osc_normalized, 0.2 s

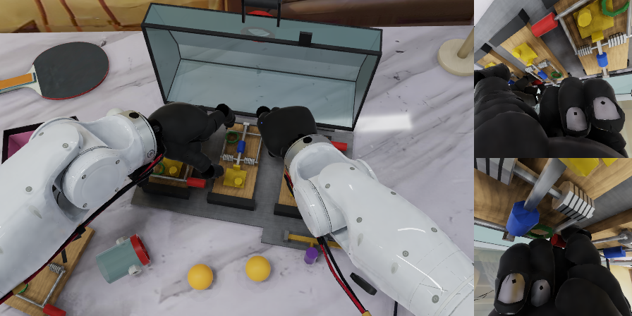R 569 -37 19, 22 26 -94, -97 17 -18, 9, tips -49 -118 188, -38 -135 192, -50 -116 104, -25 -109 113, -14 -107 107. L 510 66 81, -9 -54 -83, 99 -15 -1, 70, tips -43 96 214, -28 178 219, -23 116 122, -2 109 119, 11 106 111. Camera 158 -5 698, 47 4 -88, 2 -100 -4

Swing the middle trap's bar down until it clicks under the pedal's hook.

[0.000, 0.000, 0.000, 0.000, 0.000, 0.000, 1.00, 0.000, 0.000, 0.000, 0.000, 0.000, 0.000, 0.000, 0.000, 0.000, 0.000, 0.000, 0.000, 0.000, 0.000, 0.000, 0.066, 0.055, -0.002, 0.100, -0.146, -0.108, -0.32, 0.028, 0.022, 0.002, 0.032, -0.044, -0.004, 0.000, 0.000, 0.000, 0.000, 0.000, 0.000, 0.000, 0.000, 0.000]
